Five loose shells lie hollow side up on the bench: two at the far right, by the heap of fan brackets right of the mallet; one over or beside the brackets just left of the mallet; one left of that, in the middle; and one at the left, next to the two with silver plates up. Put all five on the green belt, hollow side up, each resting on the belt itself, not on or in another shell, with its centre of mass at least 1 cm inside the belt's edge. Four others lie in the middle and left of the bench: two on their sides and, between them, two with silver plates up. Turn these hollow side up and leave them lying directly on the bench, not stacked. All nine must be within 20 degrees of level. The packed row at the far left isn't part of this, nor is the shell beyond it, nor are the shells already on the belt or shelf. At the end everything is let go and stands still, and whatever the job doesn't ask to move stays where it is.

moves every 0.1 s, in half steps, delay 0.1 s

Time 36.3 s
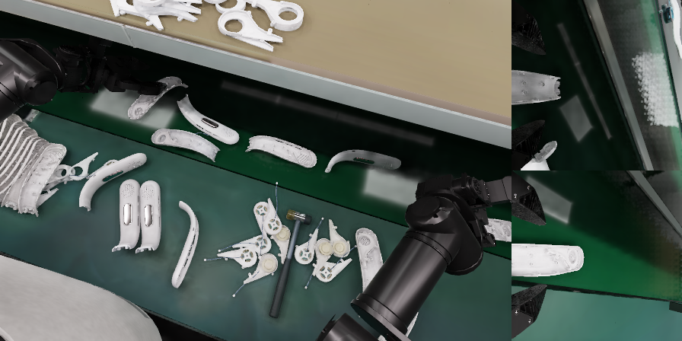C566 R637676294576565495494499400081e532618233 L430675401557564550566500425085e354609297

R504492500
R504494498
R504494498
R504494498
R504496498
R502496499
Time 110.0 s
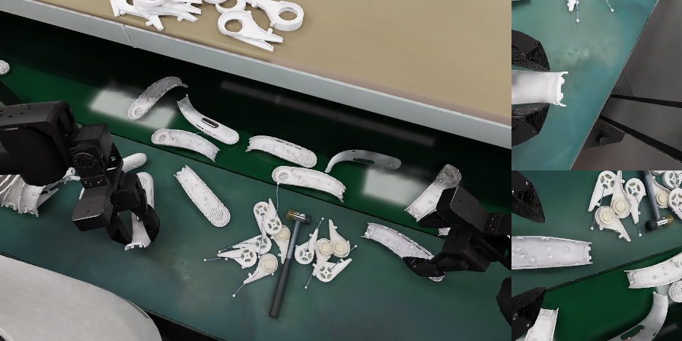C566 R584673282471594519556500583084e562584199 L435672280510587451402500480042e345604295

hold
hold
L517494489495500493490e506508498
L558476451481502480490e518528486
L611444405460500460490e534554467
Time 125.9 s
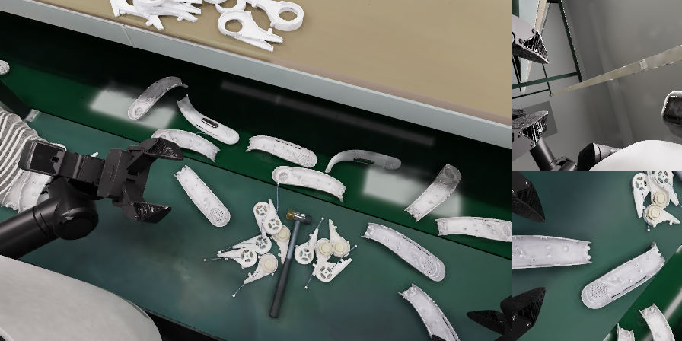C566 R596673241485594531590500544085e545584166 L473594286576442470480524405064e359628256

hold
L500502504498500501500e498500501
L500504522491498504500e494498500
L501510545484492509500e486494502
L500516565479488513500e477490503
L500526580473486518500e470488506
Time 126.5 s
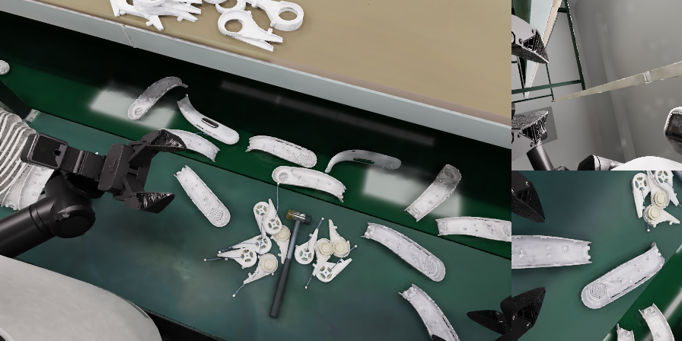C566 R596673241485594531590500544085e545584166 L474596295580444480484512402064e356627257

L497538594467484524500e464484508
L494550602464482528500e458480508
L487562607461480531500e456476509
L482578604460478535500e453472511
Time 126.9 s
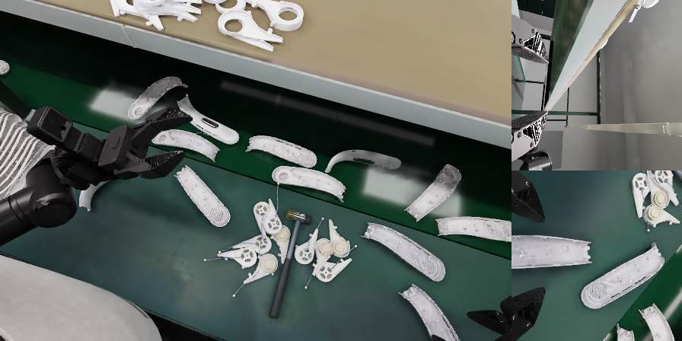C566 R596673241485594531590500544085e545584166 L473605313590456502496487401064e350624258

L473592597460478540500e451468511
L464604586460478544500e450466514
L452612573461480548500e450462514
L440616555465482551500e450460516
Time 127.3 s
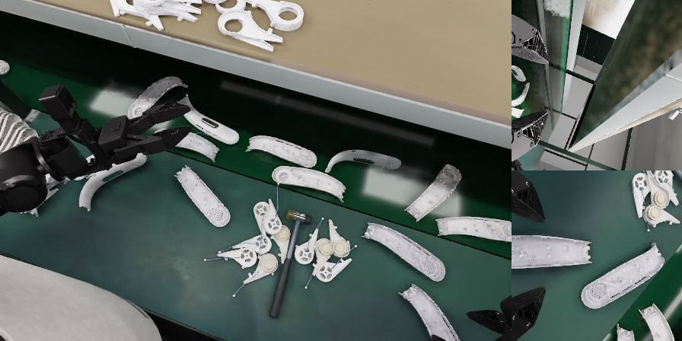C566 R596673241485594531590500544085e545584166 L468626333596489526520459411064e340618261

L429618538469484556500e453456517
L418616516471486557500e455454516
L408606501476488557500e457452517
L399598485479494560500e460452518
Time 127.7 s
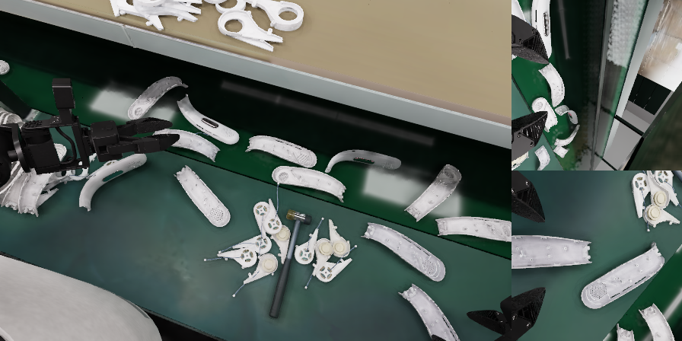C566 R596673241485594531590500544085e545584166 L452651340587534535548453426064e331610264

L391584475484498561500e465452521
L385566471489500558500e468452517
L384552465492504555500e470454516
L389538465495506552500e474456517
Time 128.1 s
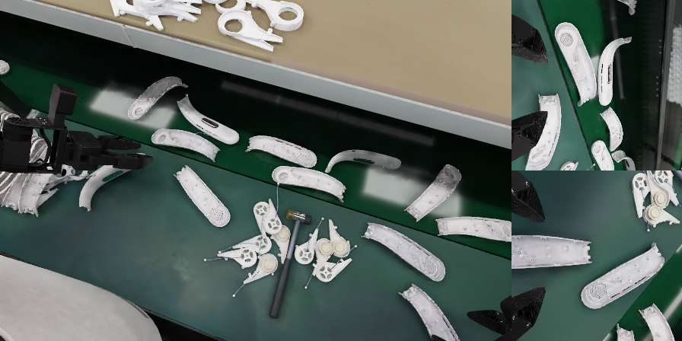C566 R596673241485594531590500544085e545584166 L429669334563571531567470432064e325600268

L393524470498508548500e478460515
L403514473499510541500e484464513
L416504480501508534500e486468512
L432500482501508530500e489474511
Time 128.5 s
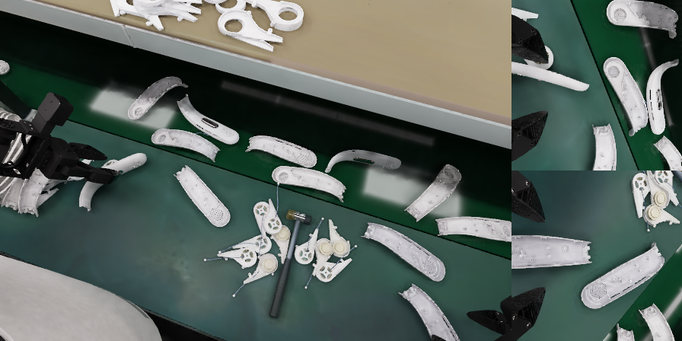C566 R596673241485594531590500544085e545584166 L408674328538589526570491429064e321593271

L452498489502508521500e495482509
L474496495500504511500e498490505
L488496498e499496503
hold
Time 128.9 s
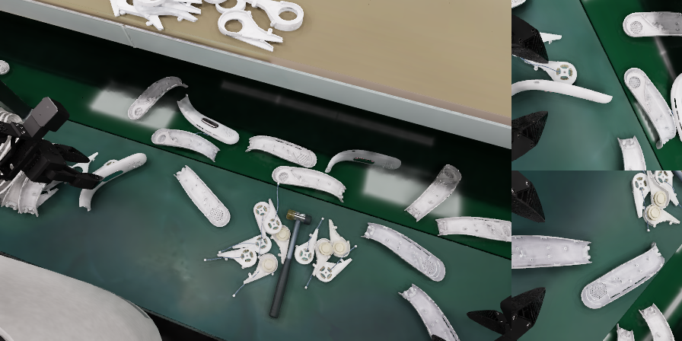C566 R596673241485594531590500544085e545584166 L400674325528593525568500427064e319590272

hold
hold
hold
L500504500501502502477
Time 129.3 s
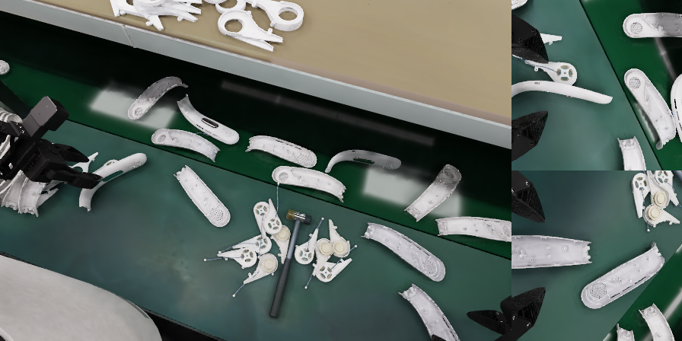C566 R596673241485594531590500544085e545584166 L399674326527593525568500427064e319590272

L501508502500502500477
L503510501500500500481
L503512501500500500493
L504518498
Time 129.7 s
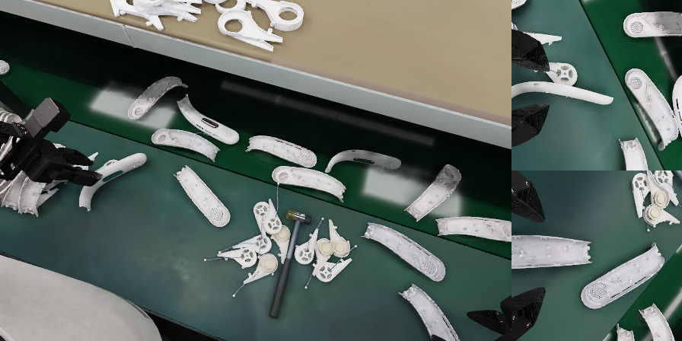C566 R596673241485594531590500544085e545584166 L399675326527593525567501426042e320590272

L502524499
L503528497
L504528498
L504528498
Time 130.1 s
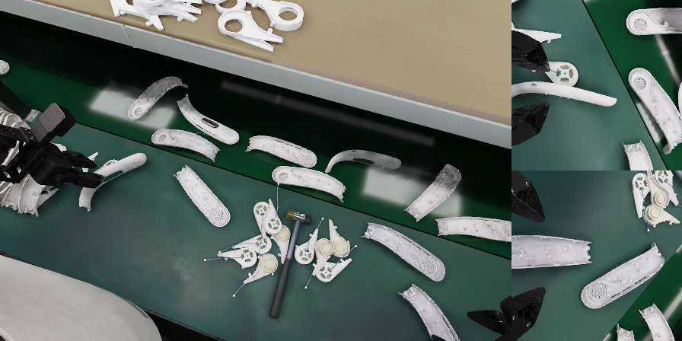C566 R596673241485594531590500544085e545584166 L399680326527593526567501426041e321592272

L504526498
L503520497
L503514497
L508508493499500498494
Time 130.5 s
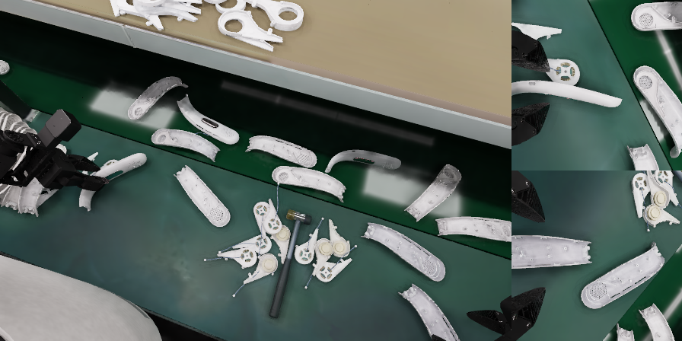C566 R596673241485594531590500544085e545584166 L399684326527593525567501426041e321594271

L514504488499500498494
L518502482500500500490
L520500479500500500493
L519500484499500498489
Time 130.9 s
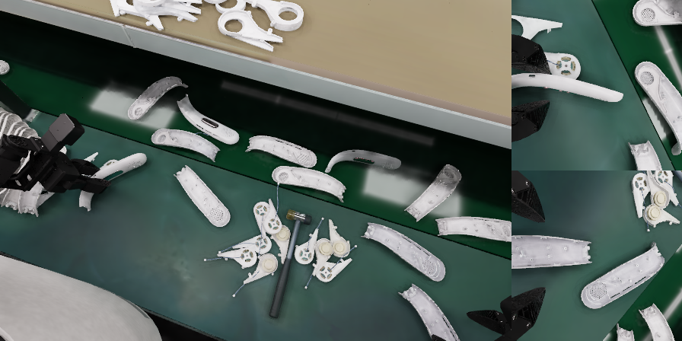C566 R596673241485594531590500544085e545584166 L402685323527593526567501426032e322596270

L514500488499500498491
L508500493499500498471
L505500496500502500474
L503500497500502500484
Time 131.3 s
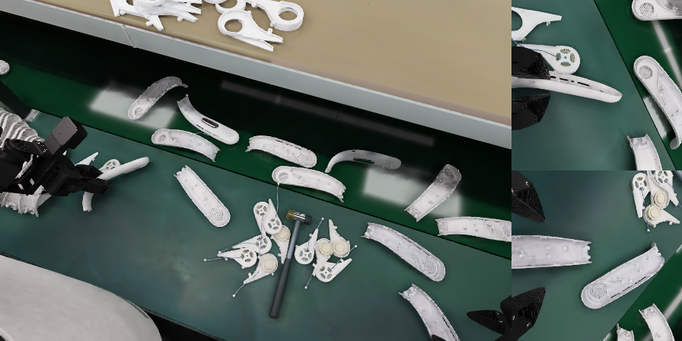C566 R596673241485594531590500544085e545584166 L403684322527593526567501426014e323597269

L504502494499500498490
L504502494499500498490
L502502495497500499490
L502490495
